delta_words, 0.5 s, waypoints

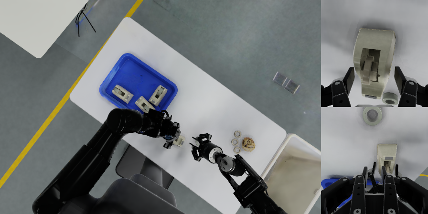R 166 875 -143, -38 91 19, -45 0 -89, 29. L 77 965 -138, 24 92 -30, 43 18 88, 67. Camera 1003, 0 100 3, 100 0 0

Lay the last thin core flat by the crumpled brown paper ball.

R right 0 tipaway 0 open 1 L left 18 down 4 away 6 tipaway 2 tipright 8 open 1
